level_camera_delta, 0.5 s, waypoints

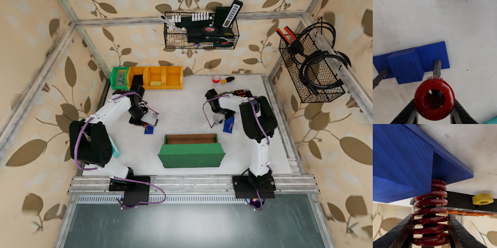R 248 788 519, 63 71 32, -50 5 86, 30. L -259 724 415, 0 100 7, -26 7 -96, 28. Camera 840, -3 87 49, 100 4 0

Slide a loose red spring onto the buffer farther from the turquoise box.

R500502501501501500470 L500512500499500500472
